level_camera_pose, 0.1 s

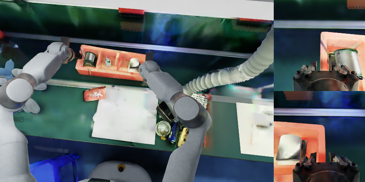R 74 1051 588, 6 85 53, 100 -1 -9, 33. L -380 1045 662, 4 88 47, 100 0 -9, 34. Camera 1120, 0 93 37, 100 0 0
R518763397506585553600499491033 L405761416504588547600500491034

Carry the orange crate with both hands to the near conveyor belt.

R518751392505584554600500491034 L405750410504588547600500491034
